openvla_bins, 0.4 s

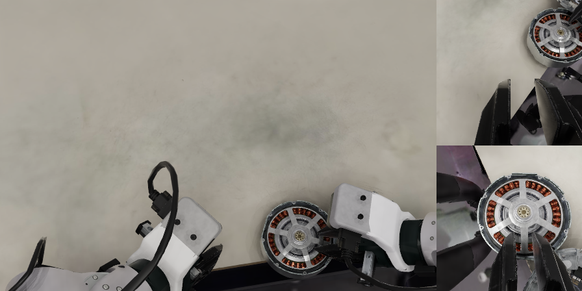R 131 118 665, -72 12 68, 26 -87 42, 16. L -12 110 611, 51 -21 84, 73 62 -29, 21. Camera 692, 0 -43 -90

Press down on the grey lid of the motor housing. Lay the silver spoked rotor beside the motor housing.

139 118 118 131 128 138 52 128 128 128 128 128 128 67
